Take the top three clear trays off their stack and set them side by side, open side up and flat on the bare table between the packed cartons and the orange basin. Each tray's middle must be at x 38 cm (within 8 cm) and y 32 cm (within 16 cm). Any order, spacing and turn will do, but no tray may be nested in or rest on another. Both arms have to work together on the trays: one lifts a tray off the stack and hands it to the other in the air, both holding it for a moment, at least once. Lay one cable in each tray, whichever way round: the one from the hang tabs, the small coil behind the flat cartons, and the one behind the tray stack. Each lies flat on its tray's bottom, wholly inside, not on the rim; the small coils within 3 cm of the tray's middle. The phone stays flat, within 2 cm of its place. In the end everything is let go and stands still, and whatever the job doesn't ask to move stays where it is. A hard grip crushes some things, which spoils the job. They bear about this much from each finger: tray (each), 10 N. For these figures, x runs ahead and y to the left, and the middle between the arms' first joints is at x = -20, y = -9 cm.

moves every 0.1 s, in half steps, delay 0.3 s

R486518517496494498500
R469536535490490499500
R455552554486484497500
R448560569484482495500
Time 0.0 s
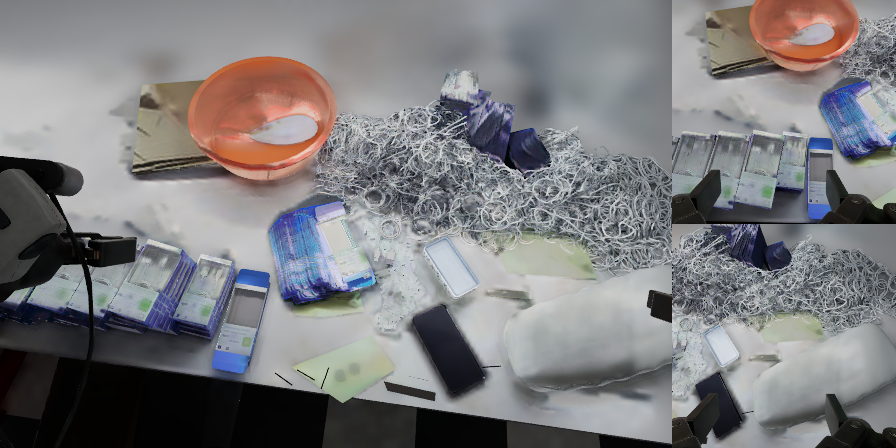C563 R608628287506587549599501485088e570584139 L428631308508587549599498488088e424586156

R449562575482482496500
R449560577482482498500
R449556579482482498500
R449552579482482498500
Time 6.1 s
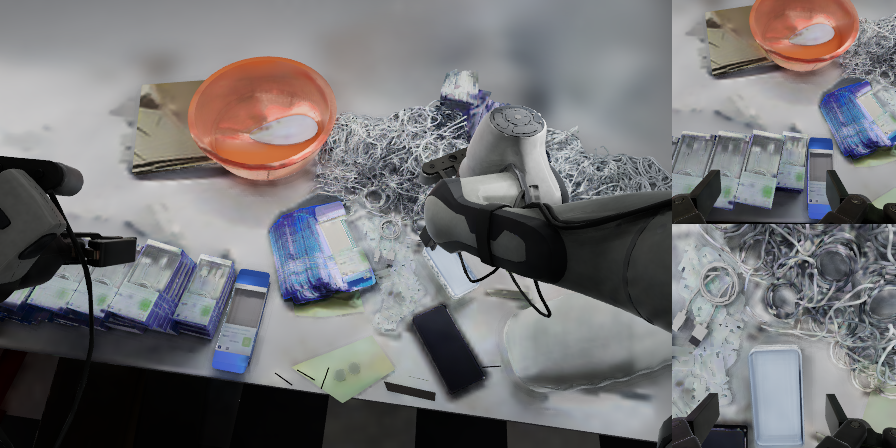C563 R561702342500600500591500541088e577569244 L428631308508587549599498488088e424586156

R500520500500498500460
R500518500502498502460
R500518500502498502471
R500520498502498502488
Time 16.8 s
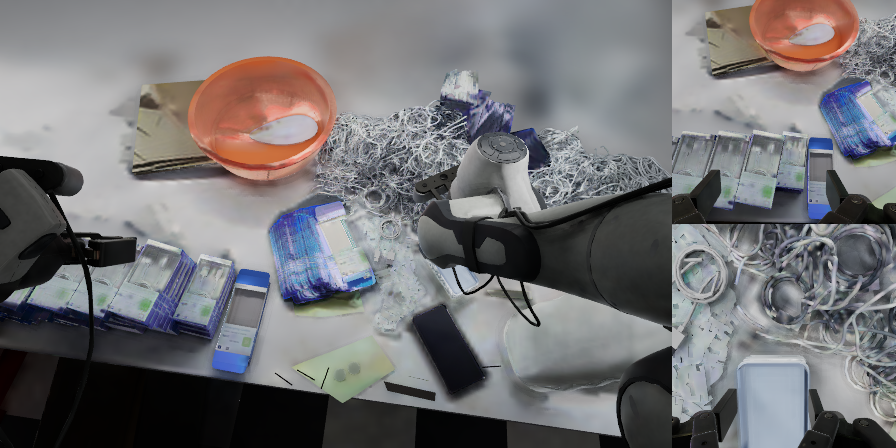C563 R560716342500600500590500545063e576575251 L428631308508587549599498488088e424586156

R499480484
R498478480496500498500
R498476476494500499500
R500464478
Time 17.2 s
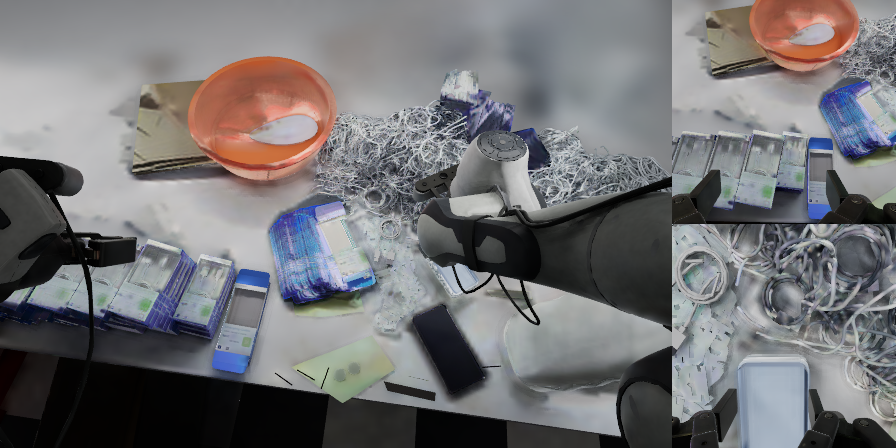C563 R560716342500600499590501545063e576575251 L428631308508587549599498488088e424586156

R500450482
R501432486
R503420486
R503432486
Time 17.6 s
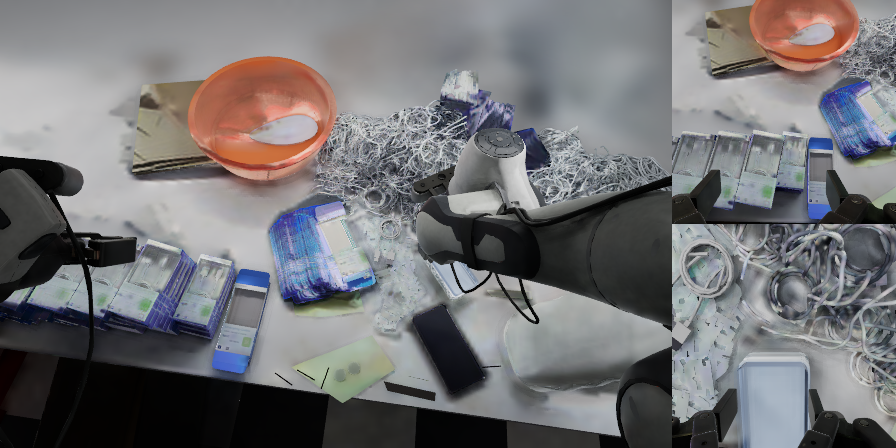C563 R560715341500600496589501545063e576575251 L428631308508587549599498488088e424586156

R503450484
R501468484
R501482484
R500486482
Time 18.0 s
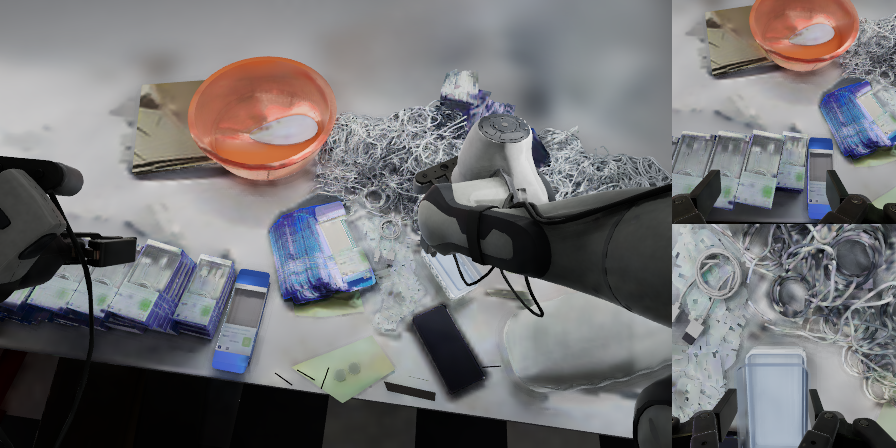C563 R560708341501600496589501545063e576572248 L428631308508587549599498488088e424586156

R503486484
R503486484
R503486486
R503490488
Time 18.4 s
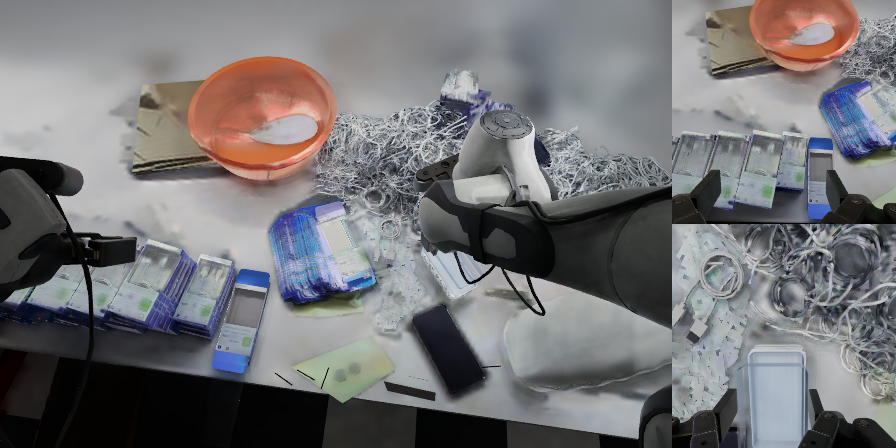C563 R560706341501600496589501545063e576572247 L428631308508587549599498488088e424586156

R501494492
hold
hold
R500504504
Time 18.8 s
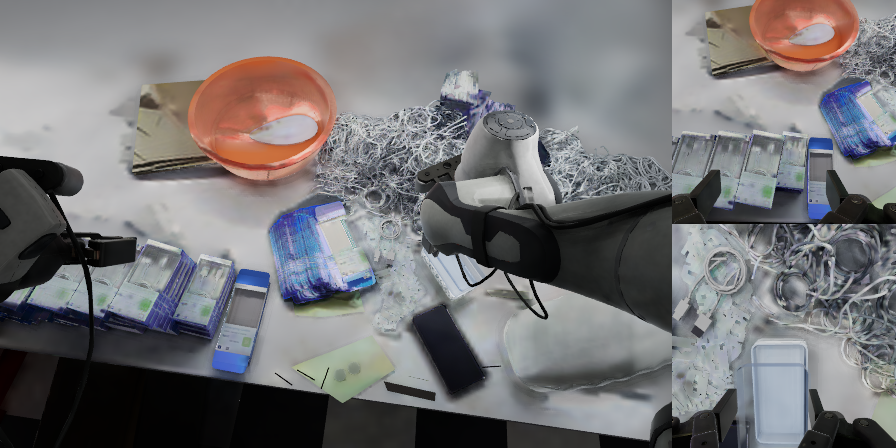C563 R560704339501600496589501545063e576570245 L428631308508587549599498488088e424586156

R501504506
R501504506
R501504506
R501504506
R501504506
R501504506
R501504506
R501504506
R501504506
R501504506
R499504506
R499504506
R493494507502508500500 L517508508500510500500
R487486507502514500500 L532514517498518502500
R478474506502526500500 L555526529498532502500
R470464505500534498500 L572534540498540502500
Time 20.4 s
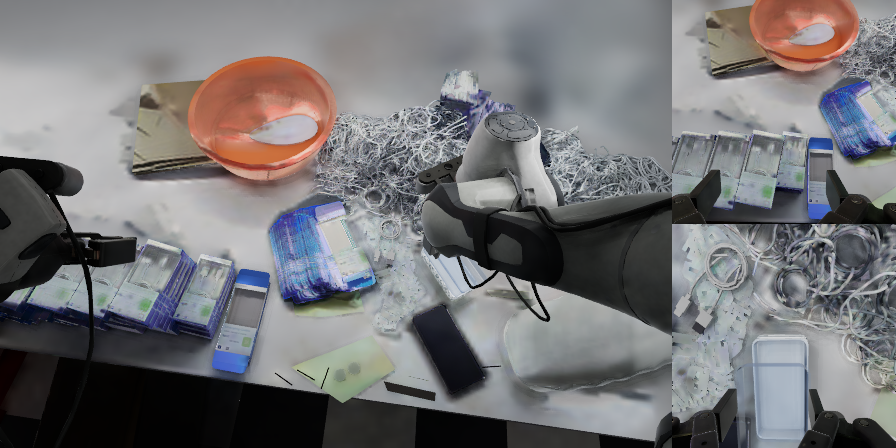C563 R560704339501600496590501544063e576570244 L428631308508587549599498488088e424585156

R466458499500540498500 L582540545496546500500
R465452495498544498500 L589542548496548500500
R475458490498534498500 L568530538496538498500
R477456488498536498500 L568526540496538498500
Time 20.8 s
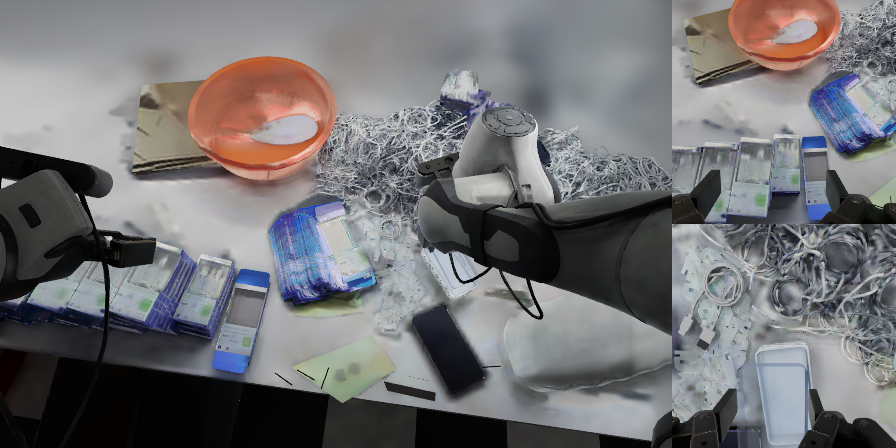C563 R557702341500600497594501533063e576570244 L434634311512588547597500475088e420582160

R475454488498540498500 L568524542498540498500
R481458486498532498500 L558516537498534498500
R473456486498534498500 L566522540498536498500
R469456487498540498500 L570528544496540498500
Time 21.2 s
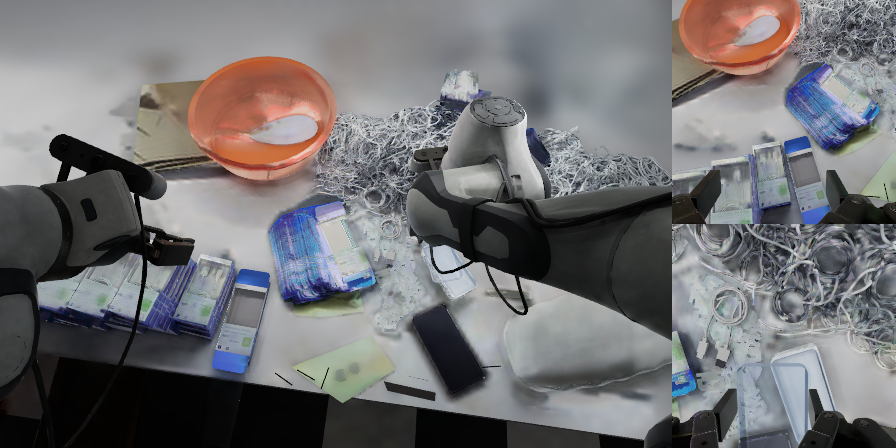C563 R552699343499600498599501514063e574570244 L445640316519589542590501456088e413575169

R475460486498534498500 L560520539498532498500
R467458489498536498500 L564528542498536498500
R463456491498540498500 L568532544498538500500
R471462489498532498500 L556524537498532500500
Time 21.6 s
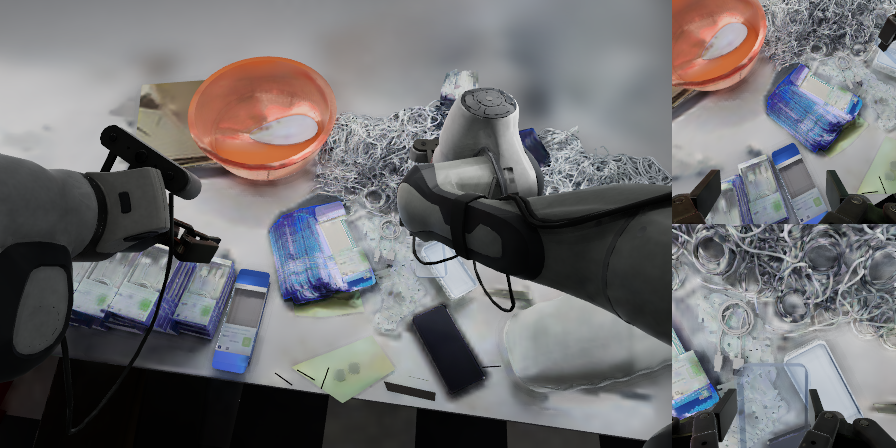C563 R548695344499600498600501495063e573569243 L454645320526589537580501441088e409569180

R467462491498532498500 L560532541498528500500
R465464491498532498500 L564536544498526500500
R467464491498532496500 L564538542498524500500
R461464494498534496500 L568546546498522500500
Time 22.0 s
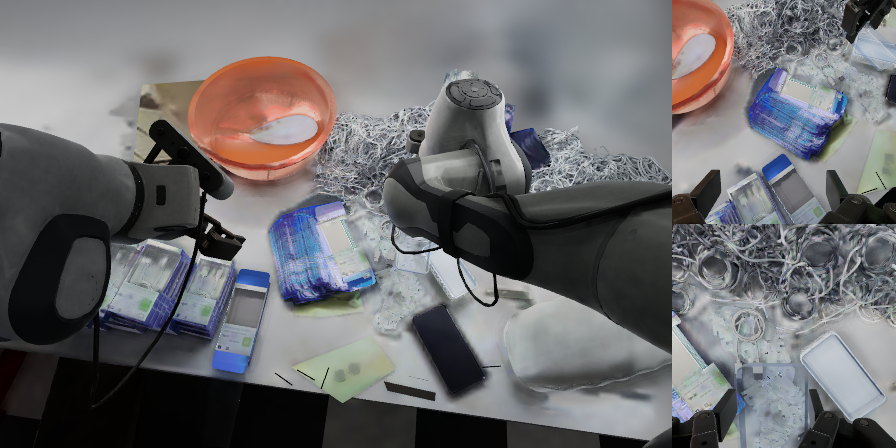C563 R542692345499600498598501478063e571569242 L462650324530590531569501428088e408564192

R457466496498536498500 L571552548498522500500
R458468498498534498500 L569552548498520500500
R450470503498538498500 L569558550498520500500
R442472505498542496500 L569560550498520502500
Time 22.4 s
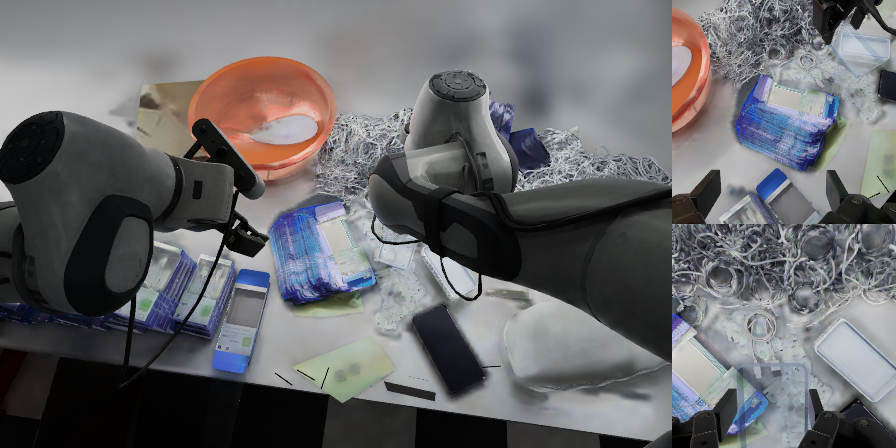C563 R536689345499600499593501462063e569569242 L471656329533591526561501421088e411560204

R452478506498534496500 L554546543498516502500
R449482509498538496500 L548542540500514502500
R449486513498542496500 L544536538500512500500
R447486515498548496500 L531522529502510498500
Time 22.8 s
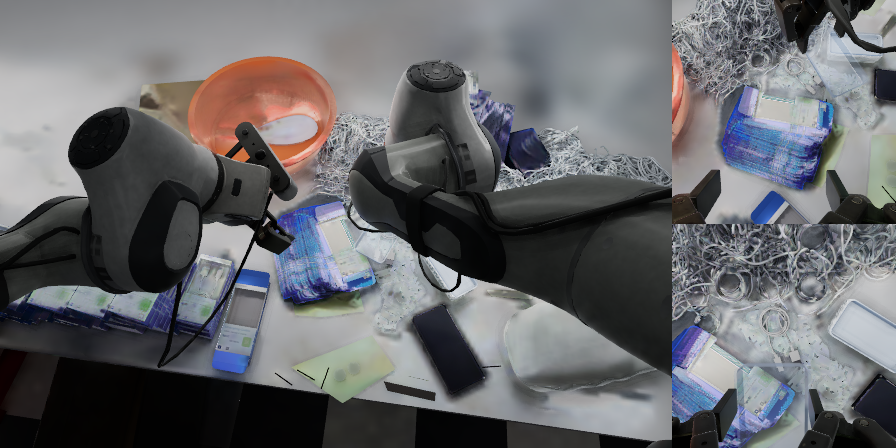C563 R530685346498600500585501447063e568569241 L480664333535591522554500416088e416557216

R441484515498550496500 L520512522502506498500
R443484515498548496500 L509502515
R447484515498544496500 L507494511
R457486512498538496500 L505492508
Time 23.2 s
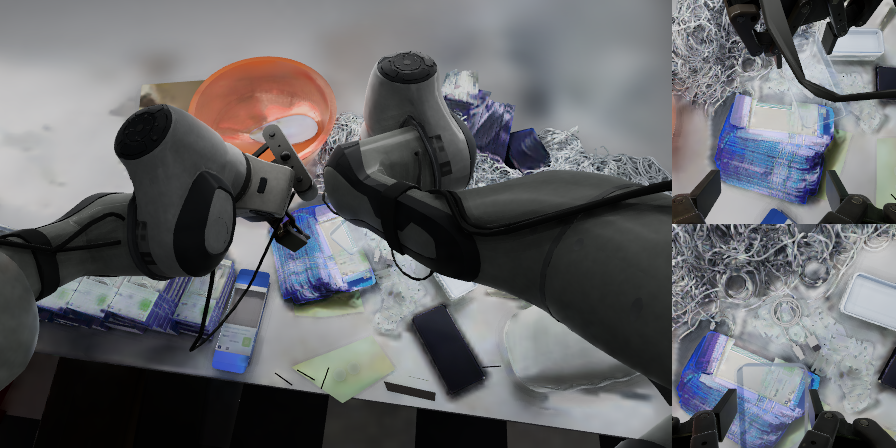C563 R521682348498600500572501431063e564570242 L486671337534592519548500412088e424557225

R467488511498532496500 L505492508
R483492508498522498500 L515508511
R492494503498512498500 L523524512
R500496500496506498500 L519526510
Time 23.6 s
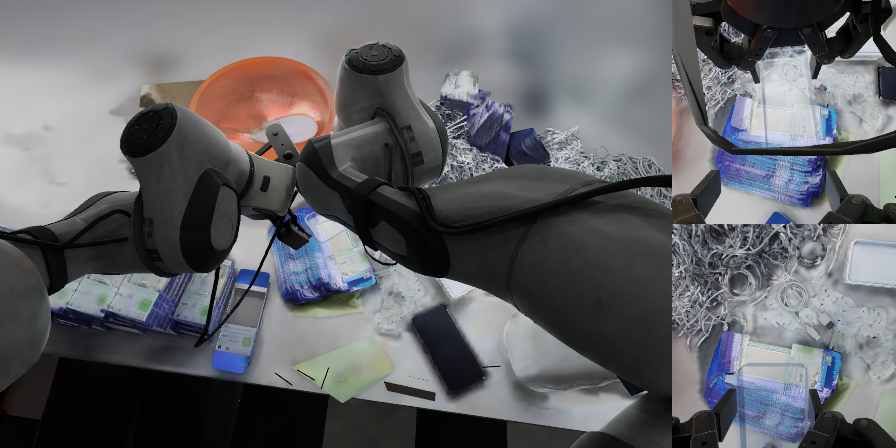C563 R512680350499600501553501415063e560573244 L487671338535592519547501412088e426557227

R504494498496504496500 L519534514
R504494496 L518534516
R502494496 L518532516
R500496498 L515530515
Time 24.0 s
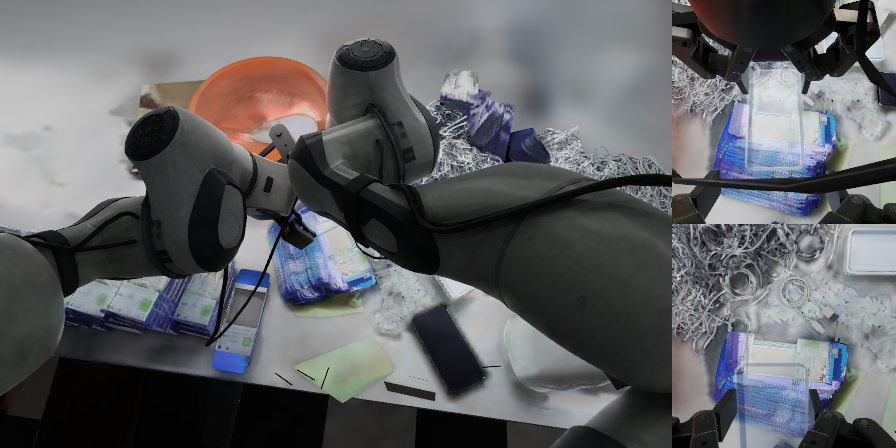C563 R510680351499600501548501412063e559574245 L489673339537591520547500412088e427557229

L513524513
L511520511
L509518509
L509518509
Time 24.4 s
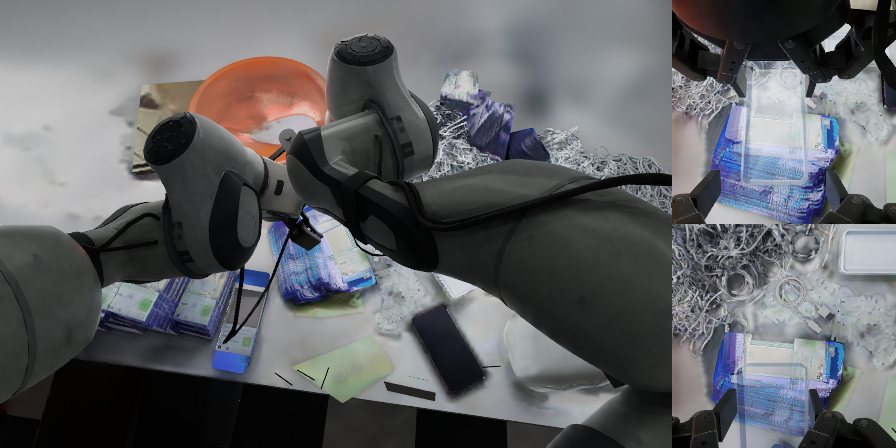C563 R510679350500600499547500412063e559574246 L492677340536591519547500412088e432557232

L509518509
L507514507
L505510506
L504506504
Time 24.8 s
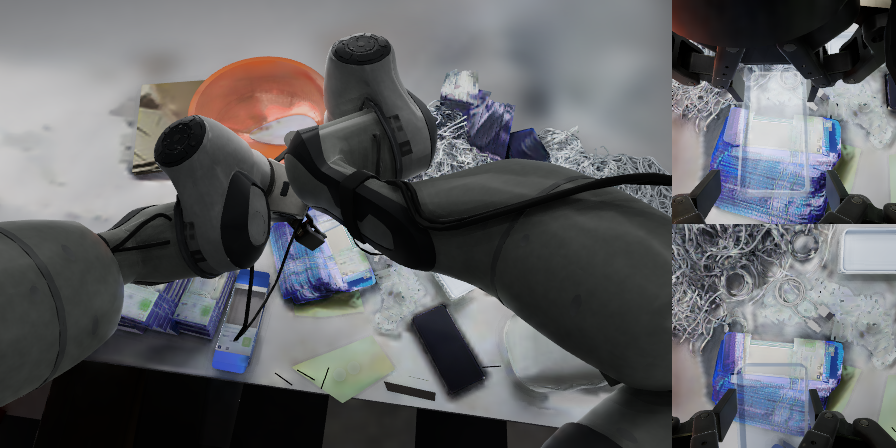C563 R510679351500600499547499411063e559575246 L493679341536591519547500412088e435558234

L502504504
hold
hold
hold
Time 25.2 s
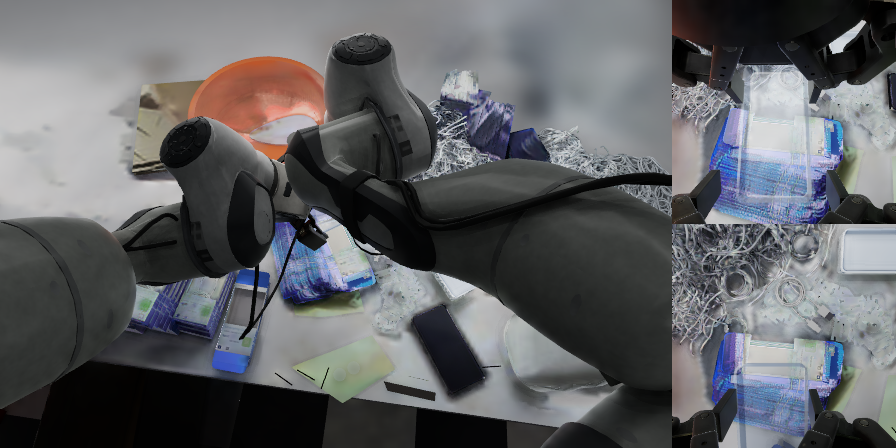C563 R510679351500600499547499411063e559575246 L494681342536591519547500412088e436558235

hold
hold
hold
L502500498
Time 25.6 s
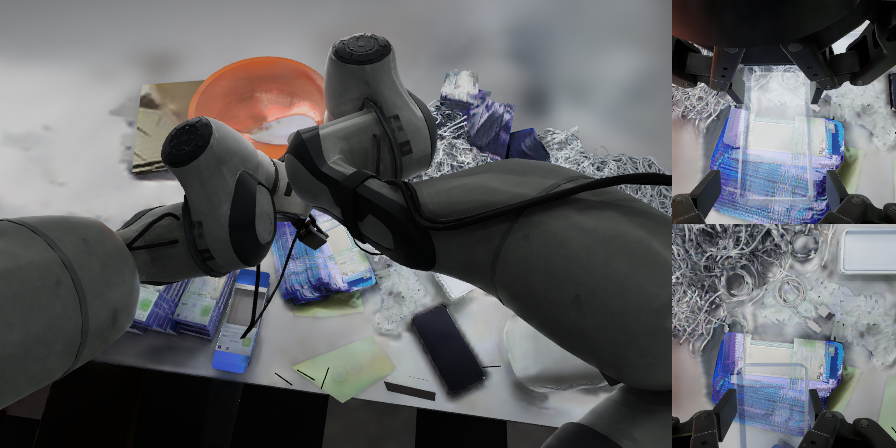C563 R510679351500600499547499412063e559575246 L494681342536591519547501412088e437558236

L502500496
L502500496
L502500496
L502500496
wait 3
L500500496498500500474
L500500496498500500474
L500500496498500500475
L500500496498500500489
hold
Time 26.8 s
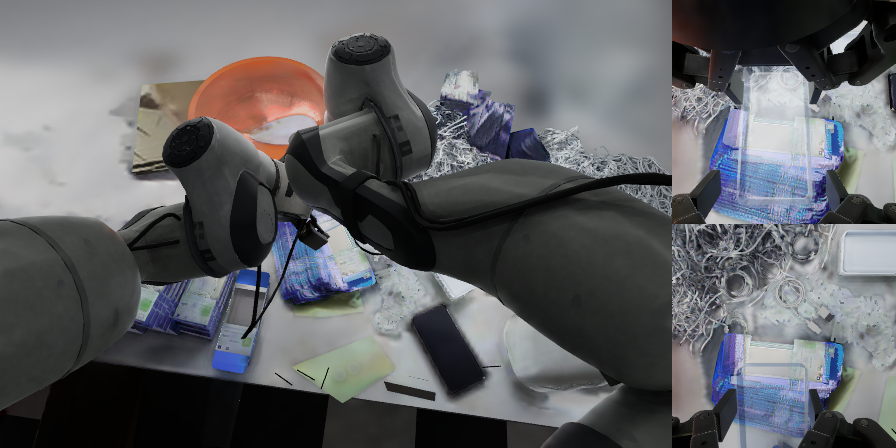C563 R510679351500600499547499412063e559575246 L494681342536591519547501412080e437558236

hold
hold
hold
hold
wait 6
